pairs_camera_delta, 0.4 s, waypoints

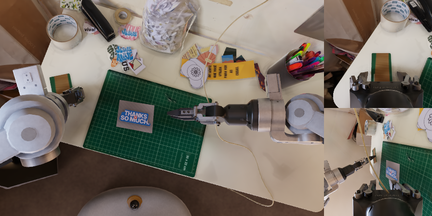R 28 15 630, -96 0 28, 27 21 94, 33. L -258 -37 681, -20 -23 95, 96 -23 15, 73. Camera 700, 11 -20 -97

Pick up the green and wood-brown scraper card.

R: rotation rx=-0.1 ry=+0.0 rz=+0.0 grip=-1 | L: position x=-3 y=+1 z=+9 rotation rx=+0.1 ry=-0.1 rz=+0.0 grip=-13
